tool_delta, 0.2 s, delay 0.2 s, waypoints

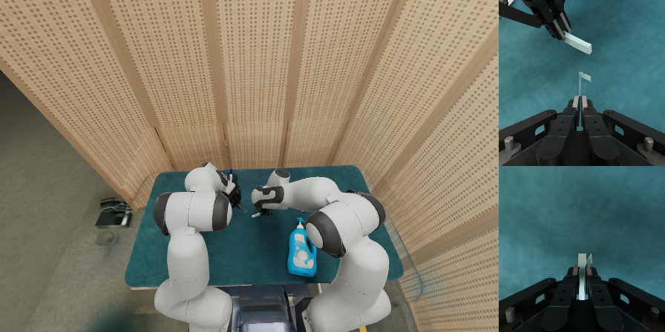R 44 1071 548, -26 96 -9, 35 0 -94, 7. L -82 1071 589, 51 83 -22, -54 12 -83, 2. Camera 1147, -2 77 64, 100 2 0

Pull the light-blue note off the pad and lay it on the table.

R499499500500500501494 L502498502500499500498
